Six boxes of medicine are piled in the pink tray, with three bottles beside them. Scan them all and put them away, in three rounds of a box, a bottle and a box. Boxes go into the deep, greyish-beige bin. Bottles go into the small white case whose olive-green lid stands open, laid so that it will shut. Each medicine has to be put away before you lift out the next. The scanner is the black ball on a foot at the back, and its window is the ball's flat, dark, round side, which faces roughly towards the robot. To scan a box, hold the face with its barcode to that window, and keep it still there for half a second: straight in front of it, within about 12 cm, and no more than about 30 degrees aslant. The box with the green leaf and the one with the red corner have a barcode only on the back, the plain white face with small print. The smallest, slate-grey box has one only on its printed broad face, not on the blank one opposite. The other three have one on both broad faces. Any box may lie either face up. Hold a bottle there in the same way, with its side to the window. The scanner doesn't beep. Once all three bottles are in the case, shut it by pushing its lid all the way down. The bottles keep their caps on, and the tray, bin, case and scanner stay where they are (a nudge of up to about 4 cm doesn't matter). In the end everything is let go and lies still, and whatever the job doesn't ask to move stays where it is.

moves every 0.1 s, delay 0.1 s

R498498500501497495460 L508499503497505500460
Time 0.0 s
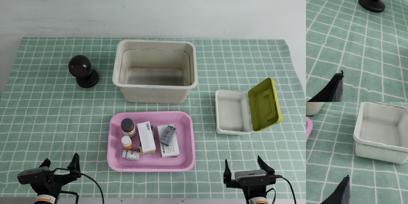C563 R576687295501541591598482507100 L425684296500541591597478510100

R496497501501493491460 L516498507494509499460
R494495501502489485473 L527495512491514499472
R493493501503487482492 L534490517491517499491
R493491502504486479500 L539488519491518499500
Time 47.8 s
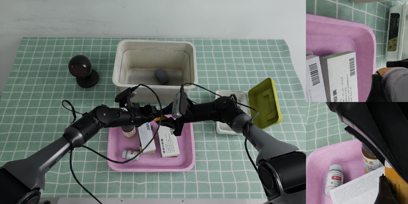C563 R504678330413548508515511598036 L503674331570564531568427500039

L500500500499500500514
hold
hold
hold
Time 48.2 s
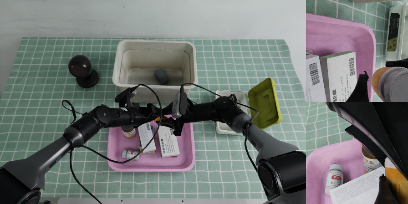C563 R504678330413548508515511598036 L503674331570564531568426501058

hold
hold
L493494498
L487489494
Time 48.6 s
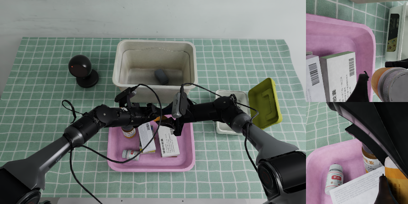C563 R504678330413548508515511598036 L503674331570565531568426501058

R510501501500500497500 L480482491
R520503503501500495500 L474480490
R531505504502499491500 L469485498496494497500
R539505504502499490500 L467489508492490494500
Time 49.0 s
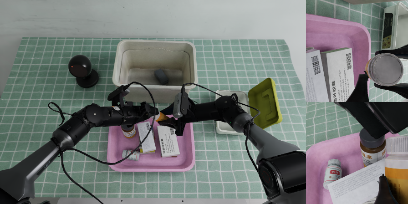C563 R507679331415552508515510598036 L497667329570563532567426500058

R542503503502498489500 L469495518490486491500
R543503502502498488500 L471497523488484488500
R543503501502498488500 L475498527489484487500
R544504501502499488500 L476500529488484486500
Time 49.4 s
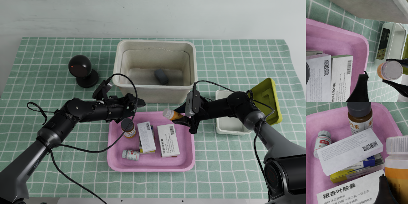C563 R521682333422562509516506599036 L487664335571560537559421517058

R544504502502499488500 L479503528488485487500
R544504502502499488500 L480503528489485487500
R544504502501499487500 L488503519492490491500
R544504501501499487500 L495503510495495495500
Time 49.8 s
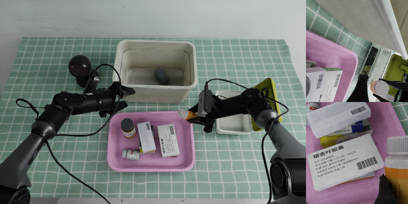C563 R535684334431571510516502599036 L479664344571556542544417534058

R544504501501499487500 L499503504498498497500
R545505501501499487500 L500503502
R545505502501499487500 L499504502
R545506502501499487500 L499505502
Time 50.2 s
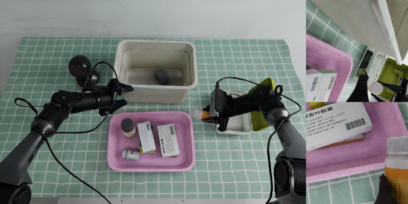C563 R549686335442580510515498599036 L479663345572554544541416537058

R544508502500498487500 L499505501
R544510501499498487500 L500505500
R544513501498498487500 L500503500
R544515501497498487500 L500502500
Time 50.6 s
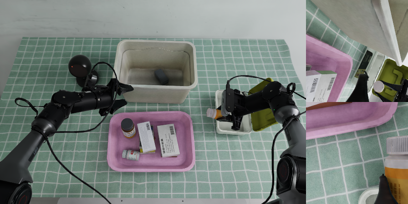C563 R563687337453588511514495599036 L479664346572554543540416538058

R541521501495497488500
R539525501494496489500
R529531499493495492500
R519531498492495495500
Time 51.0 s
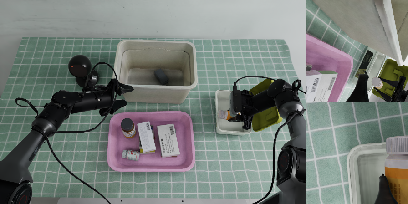C563 R575694338464593506511498599036 L479665346572554543540417538058

R511524498494497497500
R507520499496498499500
R505518499497498500500
R504514499
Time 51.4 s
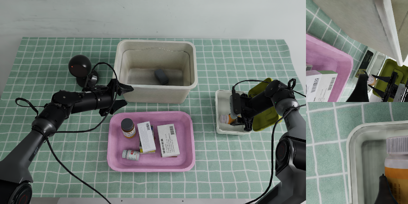C563 R578702337466594499508504600036 L479665346572554543540417538058

R504513500
R503512500498499500500
R503513499
R503510498
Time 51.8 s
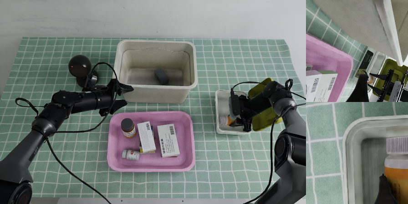C563 R578705338466594497507506600036 L479665346572554543540417538058

R503508499
R503509499499499500500
R503511498498499501500
R502511498
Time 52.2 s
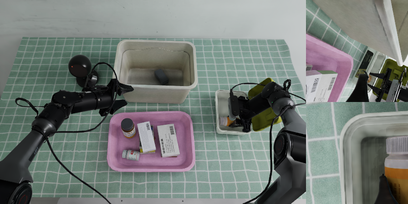C563 R578707338466594495506507600036 L479665346572554543540417538058

R502508498
R502505499
R502503499
R502503499
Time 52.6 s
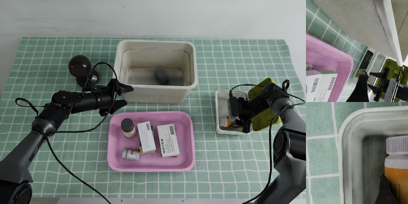C563 R578709337466594494505508600036 L479665346572554543540417538058

R502503498
R502503499
R501502499
R500502499
R500501499
hold
R500500499499500500514
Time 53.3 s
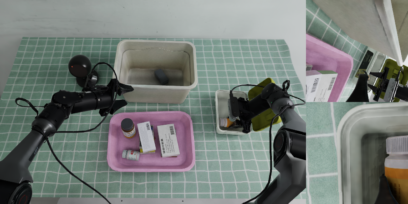C563 R579710338465594494505508600036 L479665346572554543540417538058

R500500498499500500508
hold
hold
hold
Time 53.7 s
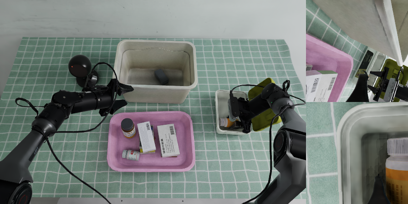C563 R579710338465594494506508600044 L479665346572554543540417538058

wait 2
R501494499501501499500
R503488500502501499500
R505477500505502498500
R508467501507502497500
R503461500507506495500
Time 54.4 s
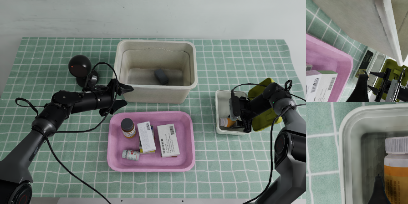C563 R579706338466594497507505600044 L479665346572554543540417538058

R498460498507509495500
R485466494504515495500
R473473490502519496500
R465482488500522497500
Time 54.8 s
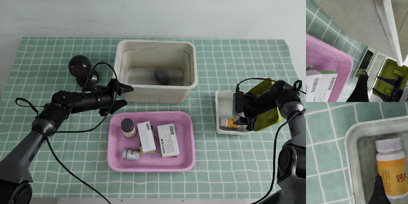C563 R578695337471595506519500598044 L479665346572554543540417538058

R463486489500523497500
R463489490500523498500
R463491489501523498500
R463492489501523498500
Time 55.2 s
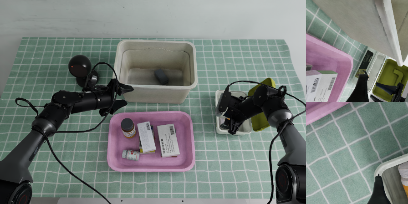C563 R565691331475596508542503590044 L479665346572554543540417538058

R463492489501523499500
R463493489501523500500
R463493489502523500500
R463493488502523500500
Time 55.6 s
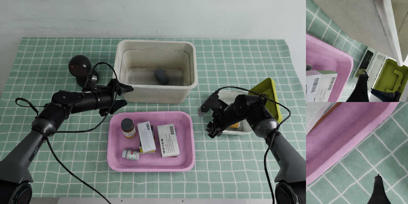C563 R553690326480597511564505577044 L479665346572554543540417538058

R463493488502523501500
R463493488502523502500
R462493488503523502500
R461493488503522502500
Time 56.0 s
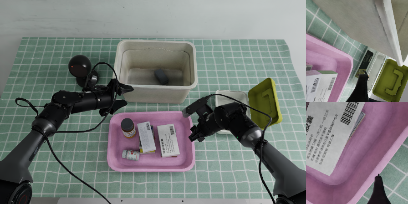C563 R540690320484598513581505558044 L479665346572554543540417538058

R462493489503522503500
R474493494504515503500
R476493497504513503500
R476493498504511502500
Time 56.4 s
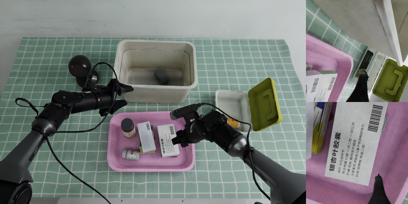C563 R531689315488598516592505539044 L479665346572554543540417538058

R475493497504512503500
R479494499504509502500
R482495500503508502500
R484495501503506502500
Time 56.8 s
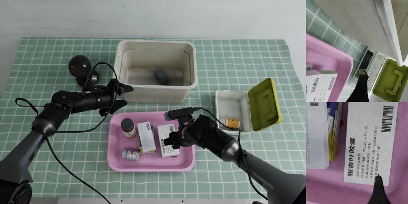C563 R525689313489598519596506527044 L479665346572554543540417538058

R486495501503505502500
R487495501503504501500
R487495501503504501500
R488496500503504501500
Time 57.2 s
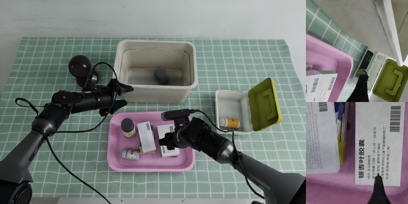C563 R521688312490597521598506520044 L479665346572554543540417538058

R488496500502504501500
R491496501502503501500
R493496503
R496496503
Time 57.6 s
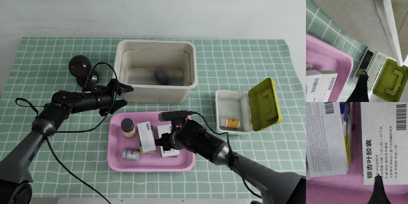C563 R519688311490597521599506515044 L479665346572554543540417538058

R496496503
R496496503503498500500
R496496503503498500500
R497496503
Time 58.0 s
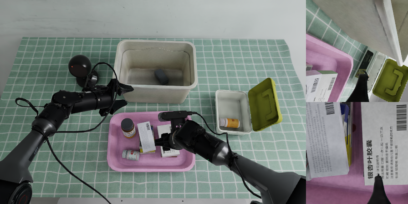C563 R519688311491597522599506516044 L479665346572554543540417538058

R498497503
R498499502
hold
hold
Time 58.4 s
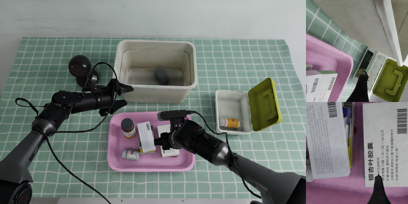C563 R518688311490597523598506516044 L479665346572554543540417538058

hold
R499506501500500501536
R498513502500500501536
R498521503500500501522
R499528502
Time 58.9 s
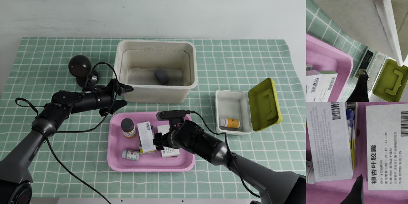C563 R517689312489596524598507517078 L479665346572554543540417538058

R500531502
R500530503499499499500
R501522502
R502519502
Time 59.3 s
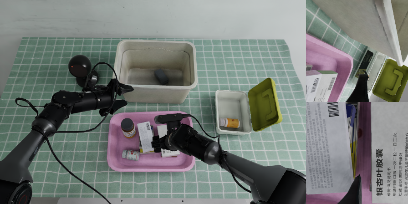C563 R516698313489597524598507518079 L479665346572554543540417538058

R503517502
R504516502
R504515502
R505514502
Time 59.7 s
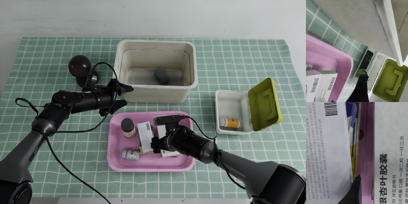C563 R515702314489597523598507519079 L479665346572554543540417538058

R505512501
R504511501
R504512500
R504511500
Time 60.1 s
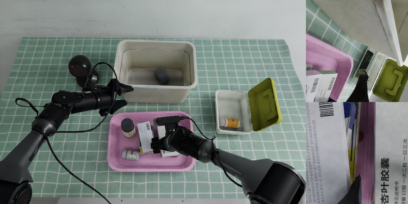C563 R515705314489597524598507519079 L479665346572554543540417538058

R505508500
R505506500
R505504499
R505504499
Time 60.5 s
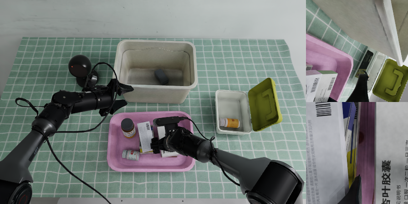C563 R515707314489597524598507519079 L479665346572554543540417538058

R505504499
R505504499
R504503499
R503502500
hold
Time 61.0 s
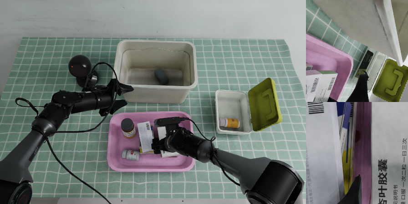C563 R516707314489597523598506518079 L479665346572554543540417538058

hold
hold
hold
R500500500500500500476
R500500500500500500476
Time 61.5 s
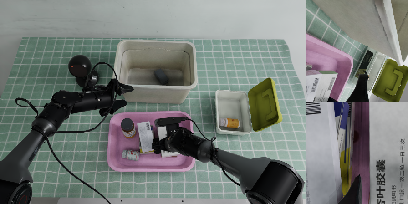C563 R516707314490597523598506518074 L479665346572554543540417538058

R500500500500500500488
R500500500500500500490
R500500500500500500491
R500500500500500500491
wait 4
R500490500500500500505 L499500500500500500533
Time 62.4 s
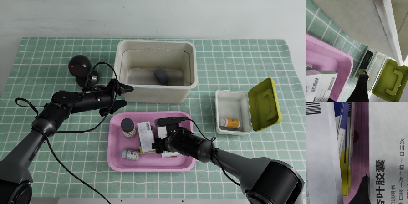C563 R516707314489597523598506518066 L479665346572554543540417538058

R500480500 L500500500500500500533
R502467501499502503500 L500500500499500500519
R501455502498503507500
R496450504496505513500
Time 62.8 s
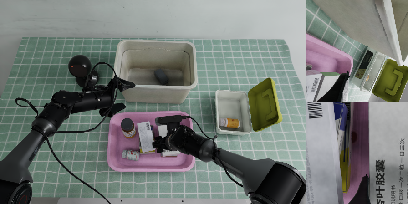C563 R517703315489597523598507517066 L479665346572554543540417538090

R492449504494506517500
R487451504493507521500
R484452503492507522500
R481454503492506523500
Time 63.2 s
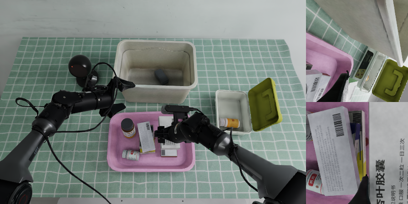C563 R515690317474595518597525507066 L479665346572554543540417539090

R480454503492506524500
R479454503492506524500
R479455503493506524500
R478454503493505525500 L492495499499499497500
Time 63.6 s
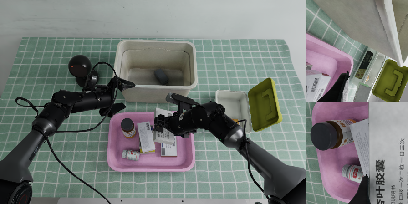C563 R510678319453588512588547494066 L479665346572555543540417539090

R478454503493505525500 L485490499497497493500
R478454504493505525500 L480481495496495488500
R478453503493505525500 L479472491496494484500
R479454503493505525500 L484465484497495483500
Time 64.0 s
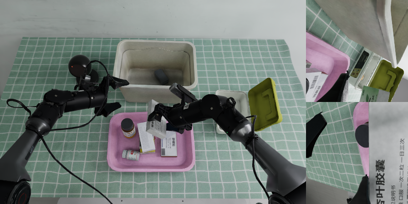C563 R503668321434574510572567482066 L473662346574551544533416543090

R479454503493504525500 L489462480497496483500
R479454503493504525500 L496461477498497484500
R478454504492504526500 L500461476498498485500
R478455504492504526500 L503461475499499485500
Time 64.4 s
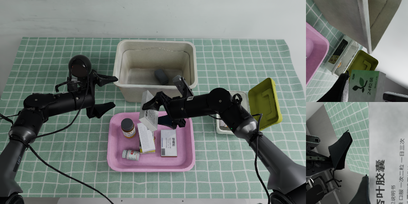C563 R497656324418556512551581470066 L469651341579540546516413548090

R478456505492503525500 L504462474500499486500
R479456505492503525500 L505464475500499487500
R479456505492503525500 L506466476500499487500
R483463503494502521500 L504477484500500491500
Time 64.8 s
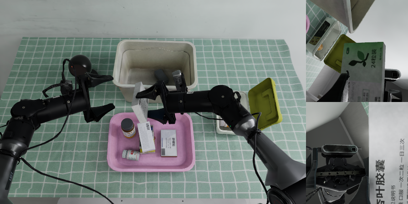C563 R491645326407535513527587458066 L470640334583529547504412548090

R487470501497501515500 L503488490500500494500
R489477500498500511500 L501495495500500497500
R490480500499500509500 L501496496
R491481499500500509500 L501496496
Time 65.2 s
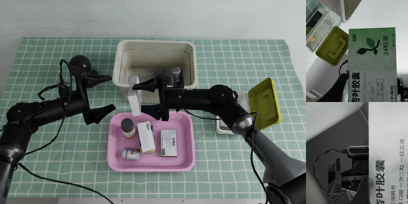C563 R487639328404522515512587452066 L470636332585525547499413549090

R491481499500500509500 L501496497
R492482499500499508500 L501497497
R494486498500499505500 L501498498
R495488497501499504500
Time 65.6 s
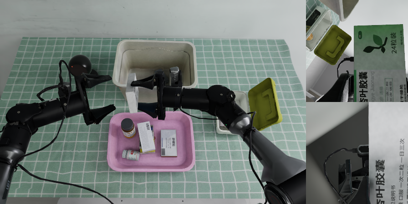C563 R486637329403516516506586450066 L471636331585524547498413548090

R496488496502498503500
R496488496502498503500
R496488496502498503500
R496489496502498503500
R497491496501499503500
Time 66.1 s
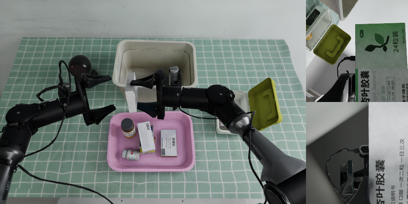C563 R485636329402515516505587450066 L471635331585524547498413548090

R498494497
R499496498
R500498498
R500498498
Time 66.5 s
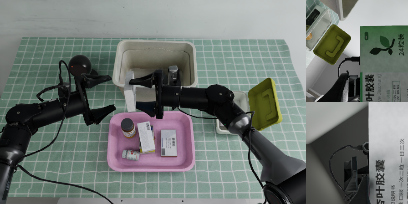C563 R485635329402513516504587451066 L471635331585524547498413548090

R500499498
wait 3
L506502504
L513504508499500499500
L519505512499499498500
L519507516
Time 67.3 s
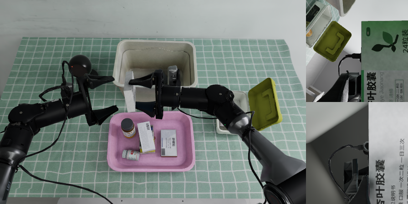C563 R484634328402513515504587451066 L474635330586523545498413549090

L515508517
L512507516500498499500
L510505514
L509504512
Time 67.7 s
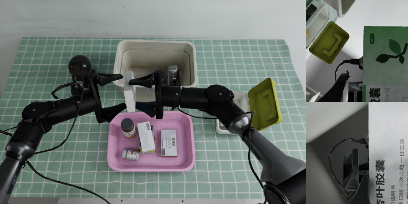C563 R485634328402513515504587451066 L479637334586522546495413550090

L507503511
L507503511
L507503511
L508503511500499500500
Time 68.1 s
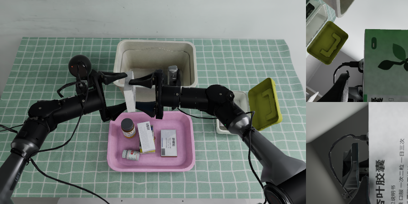C563 R485634328402513515504587451066 L481638335586521546494414550090

L505503510
L503502509
L501502507
L501502507
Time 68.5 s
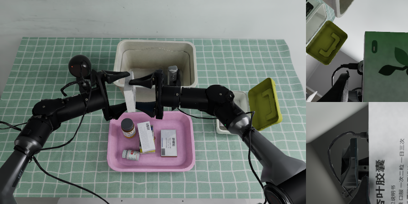C563 R485634328402513515504587451066 L483638336586521546494414551090

L500502506
L500502506
L500501505
L500501503
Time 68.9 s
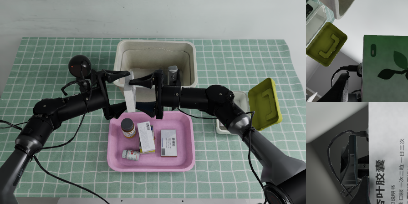C563 R485634328402513515504587451066 L483638337586521547494414550090

hold
hold
hold
hold
L500500500500500500466
